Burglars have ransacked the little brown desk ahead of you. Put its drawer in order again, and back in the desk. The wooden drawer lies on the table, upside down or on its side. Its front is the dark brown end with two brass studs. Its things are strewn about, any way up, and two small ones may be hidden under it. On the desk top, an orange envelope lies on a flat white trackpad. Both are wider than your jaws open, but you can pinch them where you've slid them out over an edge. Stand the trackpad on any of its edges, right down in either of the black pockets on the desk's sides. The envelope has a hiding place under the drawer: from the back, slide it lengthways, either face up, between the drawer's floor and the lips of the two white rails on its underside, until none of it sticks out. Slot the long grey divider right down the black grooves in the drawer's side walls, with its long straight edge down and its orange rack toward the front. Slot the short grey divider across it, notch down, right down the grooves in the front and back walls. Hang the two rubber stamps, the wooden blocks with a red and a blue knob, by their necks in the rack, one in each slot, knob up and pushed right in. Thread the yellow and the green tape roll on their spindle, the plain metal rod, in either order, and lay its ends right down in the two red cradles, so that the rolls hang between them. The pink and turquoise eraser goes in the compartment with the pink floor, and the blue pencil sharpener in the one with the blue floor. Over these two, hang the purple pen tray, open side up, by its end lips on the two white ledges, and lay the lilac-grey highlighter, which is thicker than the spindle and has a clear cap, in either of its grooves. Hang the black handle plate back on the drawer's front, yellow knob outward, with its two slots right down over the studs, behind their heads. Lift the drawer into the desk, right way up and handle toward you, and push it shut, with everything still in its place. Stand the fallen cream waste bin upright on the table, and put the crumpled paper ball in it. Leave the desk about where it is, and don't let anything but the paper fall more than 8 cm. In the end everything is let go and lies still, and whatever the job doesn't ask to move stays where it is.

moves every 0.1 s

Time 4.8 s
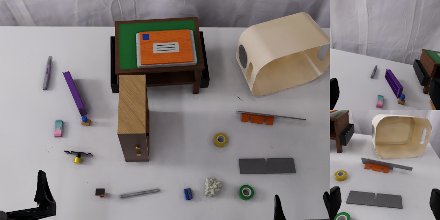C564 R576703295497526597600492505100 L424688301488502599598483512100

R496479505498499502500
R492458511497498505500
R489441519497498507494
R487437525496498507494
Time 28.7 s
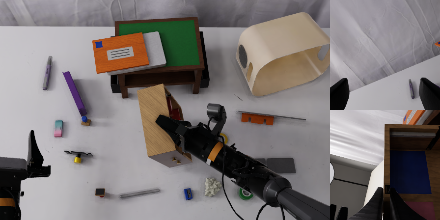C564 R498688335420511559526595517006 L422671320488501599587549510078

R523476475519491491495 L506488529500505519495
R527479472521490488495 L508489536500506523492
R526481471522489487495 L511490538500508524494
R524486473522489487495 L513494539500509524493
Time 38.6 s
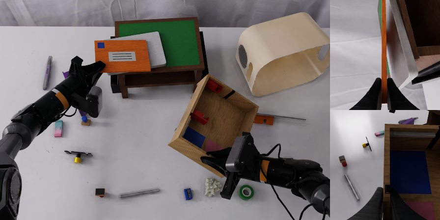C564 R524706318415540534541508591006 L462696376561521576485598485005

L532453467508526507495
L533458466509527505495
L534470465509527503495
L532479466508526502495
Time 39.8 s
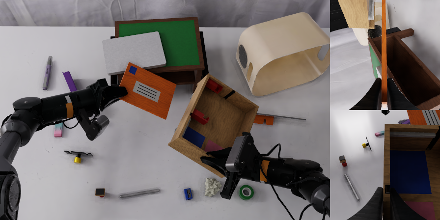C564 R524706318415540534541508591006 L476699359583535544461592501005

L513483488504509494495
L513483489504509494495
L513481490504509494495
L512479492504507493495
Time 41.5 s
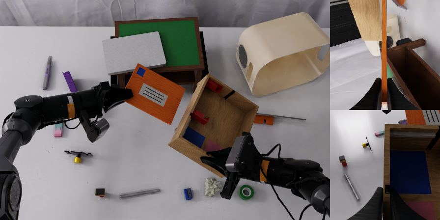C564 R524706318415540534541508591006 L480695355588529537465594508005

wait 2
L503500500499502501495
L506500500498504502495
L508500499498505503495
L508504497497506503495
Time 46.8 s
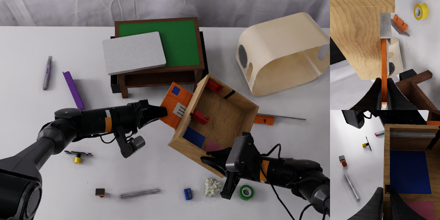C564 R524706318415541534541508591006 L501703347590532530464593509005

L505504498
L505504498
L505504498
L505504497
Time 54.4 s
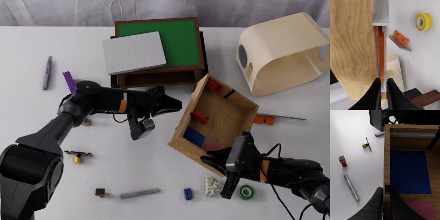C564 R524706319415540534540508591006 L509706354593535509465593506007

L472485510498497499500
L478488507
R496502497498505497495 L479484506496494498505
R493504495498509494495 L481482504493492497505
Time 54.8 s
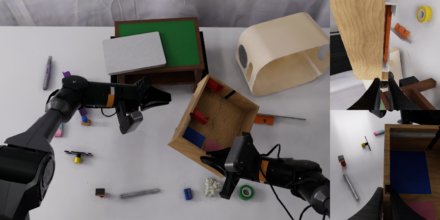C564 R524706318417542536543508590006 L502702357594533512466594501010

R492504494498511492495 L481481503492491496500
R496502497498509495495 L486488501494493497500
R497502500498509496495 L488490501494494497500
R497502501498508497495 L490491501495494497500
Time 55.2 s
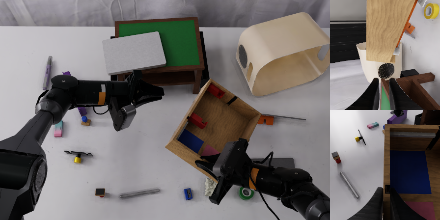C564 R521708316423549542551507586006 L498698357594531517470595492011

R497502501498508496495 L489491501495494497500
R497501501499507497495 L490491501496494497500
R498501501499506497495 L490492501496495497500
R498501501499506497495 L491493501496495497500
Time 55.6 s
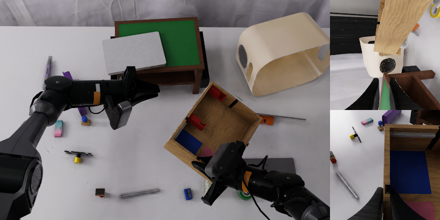C564 R519709316428552545556506583006 L496695358594529521473595486011

R498501501499506497495 L491493501496495497500
R499500502499506497495 L492494500496495498500
R501499502500504498495 L494496500498497499500
R502498503501503499495 L496498500
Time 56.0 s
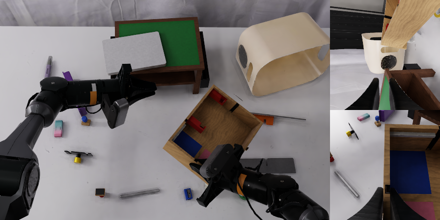C564 R519710315431555547559507580006 L494694358593528523476595483011

R502496503 L497499500
R502496503 L497499500
R502497503 L497499500
R501498502 L498499500
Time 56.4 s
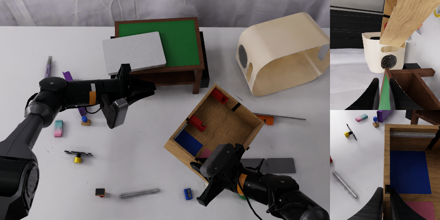C564 R519709316431555548560506579006 L494693358593528523476595482011

R500498502
R500498501
hold
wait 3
R490504503497506496495 L489492503495494496500
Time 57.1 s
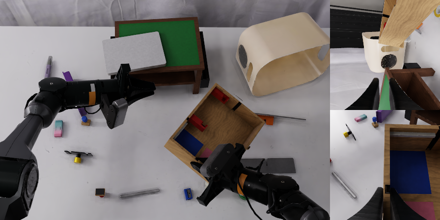C564 R519709316432555549561505579006 L493693358593527524477595481011

R480509505494513493495 L480482505490489492500
R472514511492518491495 L473475507487485489500
R471520515491522490495 L471473507487484487500
R471522519491523490495 L472474507487485487505
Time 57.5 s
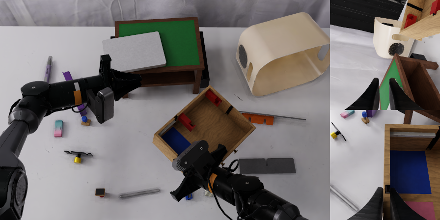C564 R508712319446564555573503568006 L484685360591521536492594466012

R472522521493523490495 L473476506487486487505
R482517515495517492495 L481483504491490490500
R483517516497517493495 L482485504491491490500
R480518519497519494495 L481484504490491488500
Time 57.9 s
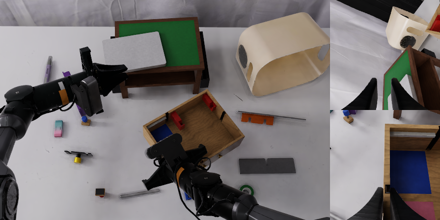C564 R498716324462570560585502552006 L477679362588514546509589455015

R484516517498516495495 L484486504492492490500
R483517518499517495495 L483485504492492489500
R480518520499520495495 L482484503491491487500
R485515518500517496495 L485487503492493489500
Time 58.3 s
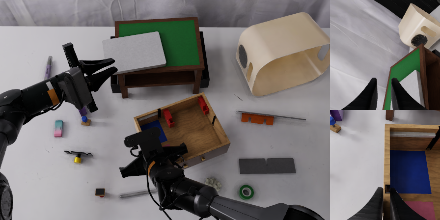C564 R488721330476572565593500536006 L471674363584508554526582448015

R485515518500518497495 L484487503491493488500
R482516521501520498495 L483486504490493486500
R488513517501517498495 L487489503492494489500
R489514518501518499495 L486489503492494487505
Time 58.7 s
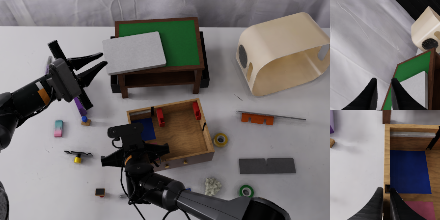C564 R480725336487573568598501518006 L466670364580503560541572443016

R485516520502521500495 L485489503490494485505
R491512516502516500495 L482489504488493482500
R501509508501510498495 L482488504487493480500
R508505503501505497495 L484490504488494480500
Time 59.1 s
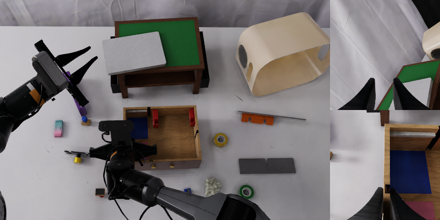C564 R475728339494572569600503505006 L460667366574496567558554439019

R509502503502503496495 L486492504488495479500
R509502503502502496495 L487494504488496479500
R509502503502502496495 L489495503487496479500
R507502503502502497495 L492497503487498479505
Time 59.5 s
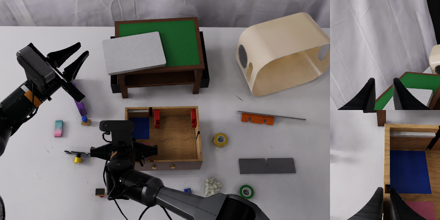C564 R475728339496572569600502503006 L456666367568491573571532437019

R505502502 L494499503487498479505
R503502501 L495502503488499479500
R502502500 L496504503487499479500
R502501500 L497507503487500480500
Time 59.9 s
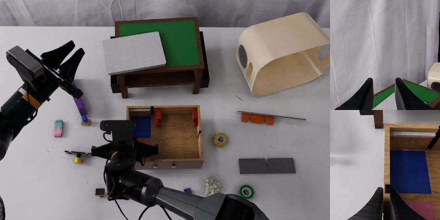C564 R476728340498571570600501502006 L452666368561486578579501438024

R501502499 L499509503487500479500
L502511503487501479500
L503514504487501479500
L504516504486501479505
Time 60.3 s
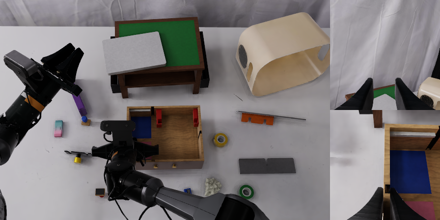C564 R477729340498571570600501502006 L451668369556485581578476441024

L504516503486502479505
L505517503486502480500
L506519504487502480500
L508521504487502480500
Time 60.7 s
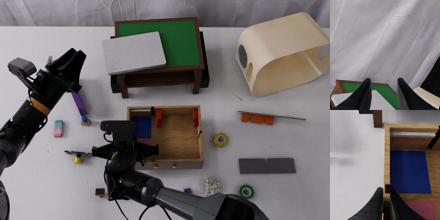C564 R477729340498571570600500502006 L452674370552485584568447449028

L508522504486501480500
L509522503486502480500
L509523503486502480500
L509525504486501480505
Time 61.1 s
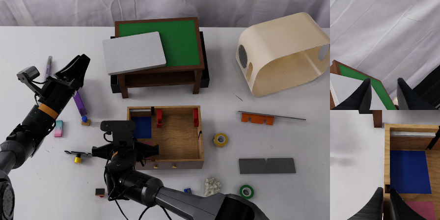C564 R477729340498571570600500502006 L453679371549488587555427459028

L510526504486501480505
L511527504486501481500
L511528504486501481500
L512529504486500481500
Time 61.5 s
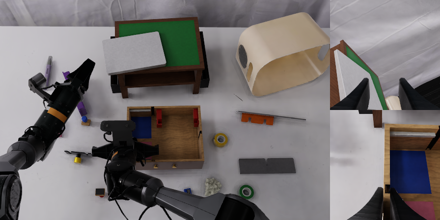C564 R477729340498571570600500502006 L455689372544492589534409476032

L512530504486500481500
L512530504487500482500
L511527504489500484500
L510523503491500487500
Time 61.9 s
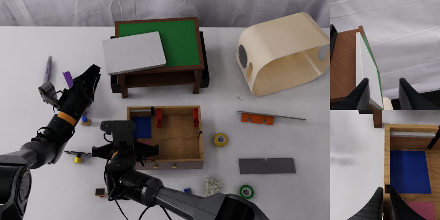C564 R477729340498571570600500502006 L458698374541498591514401491032

L509518502493500490506
L508515501495501492506
L508513501496501494500
L508512501497501495500
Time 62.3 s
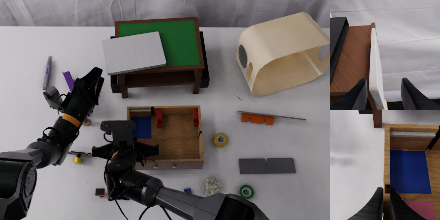C564 R477729340498571570600500502006 L458702374540501592505400498038

L508510501497501496500
L508510501497501496500
L507510501498501496500
L507508501
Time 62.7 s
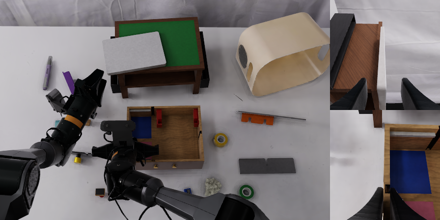C564 R477729340498571570600500502006 L459705374539503592499400503038

L506505500
L506501500
L506500500
L506500500
L506500500
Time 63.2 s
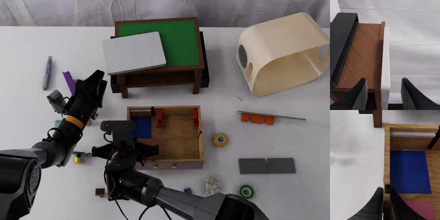C564 R477729340498571570600500502006 L459706374539503592498400504038

L505500500
L504499500
L502498501
L502498501
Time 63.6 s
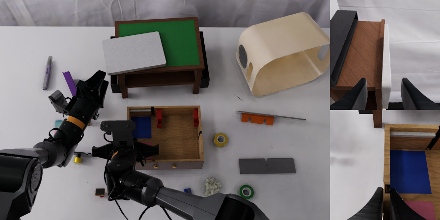C564 R477729340498571570600500502006 L460706374539502592498400503038

hold
hold
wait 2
R501505501
R502510501
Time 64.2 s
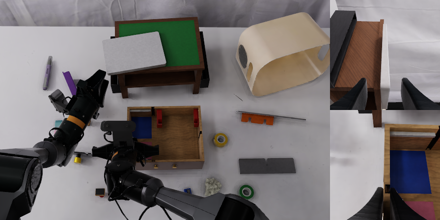C564 R477729340499571570600500502006 L460706375539502592499400503038

R502511501
R500511501
R499509502500500500495
R499508502
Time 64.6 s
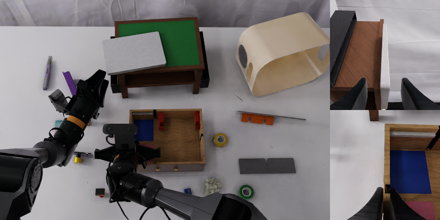C564 R478733340500572570600499501006 L460706375539502592499400503038

R499506502
R498505502
R498506502
R498505502
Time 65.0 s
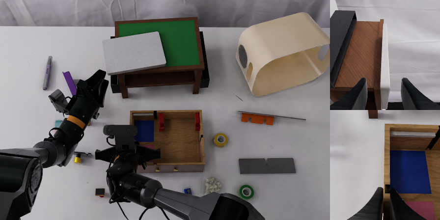C564 R478735340500571570600499501006 L460706375539502592499400503038

R498503501
R499502501
R499502501
R499503501
R499503501
R499502500
R499502500
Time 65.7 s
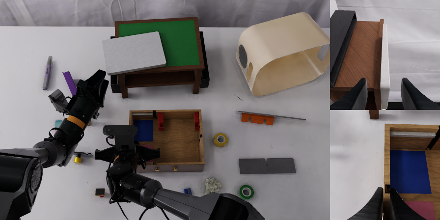C564 R478735340500571570600499501006 L460706375539502592499400503038

R500502500
R500502500
R500502500
hold
hold
R501502500
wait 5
L502500506
L505500512
L506500515
L505502514
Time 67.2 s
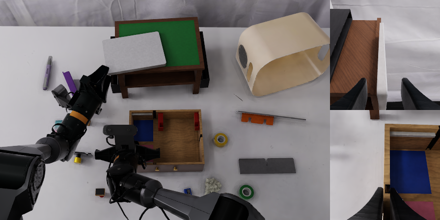C564 R478735340499571570600499501006 L463705378540500591499400501038

L504503512
L501503508
L500503507
L500503508498500499500
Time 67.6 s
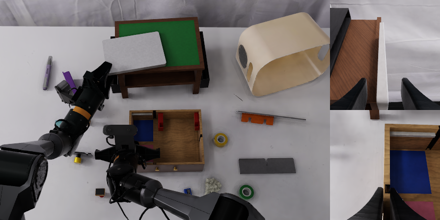C564 R478735340499571570600499501006 L464705381541501591500400501038

L501502509
L501502509
L501502507
L501503504
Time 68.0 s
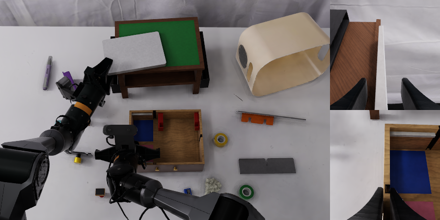C564 R478735340499571570600499501006 L464705384541501591499400501038

L500503501
L500503500
L499503500
L499503500
L499502500
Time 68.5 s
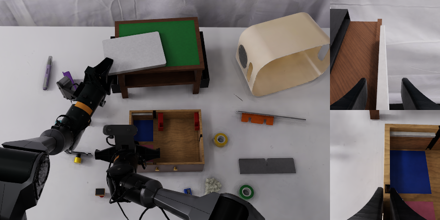C564 R478735340499571570600499501006 L465705384541501591499400502038

hold
hold
L499500500500500500462
L500500500500500500462
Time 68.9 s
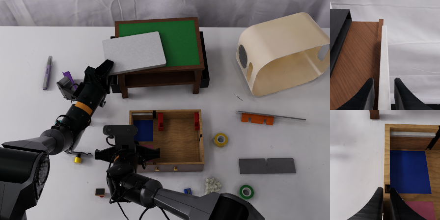C564 R478735340499571570600499501006 L464705384541502591499400503017

L500500500500500500478
L500500500500500500489
L499500500500500500489
L500500500500500500489
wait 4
R500501500500500500517 L498491500
R499502499500500500517 L497482500
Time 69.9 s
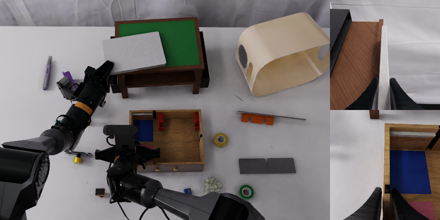C564 R478736340500571570600499502015 L465705384541503591499400503012

R499502499500500500512 L487474498501497502490
R497498498 L476466496504494504490
R496495498 L470462496506493505490
R495489493 L465456497507491508490
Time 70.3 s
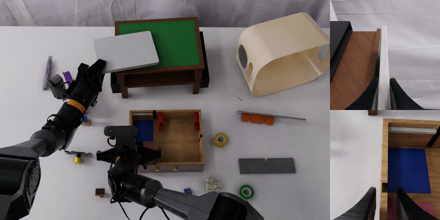C564 R478737340500571570600498502022 L458701383536508593505400507012

R495484488 L465451498508491510490
R495482485 L469453498508492511490
R496474477 L471453498507492515490
R497469470 L472452499506492518490
